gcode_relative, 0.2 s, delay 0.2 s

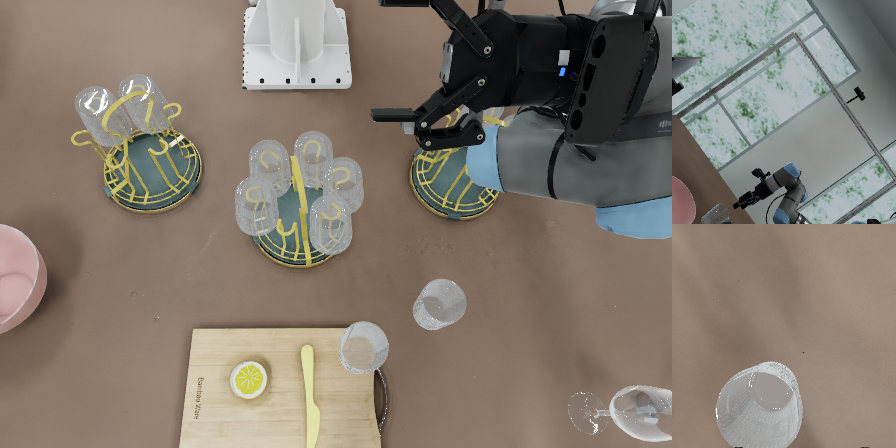R 379 -797 147, 3 5 -100, -51 -86 -6, 79. L 565 53 542, -2 -100 -1, -57 0 82, 88. Camera 834 -16 815, -40 9 -91, 7 100 7

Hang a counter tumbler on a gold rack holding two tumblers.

T1 G91 G1 X4.6 Y-1.6 Z-10.7 A0.0 B0.0 C0.0 S36.4
T2 G91 G1 X0.0 Y0.0 Z0.0 A0.0 B0.0 C0.0 S87.5
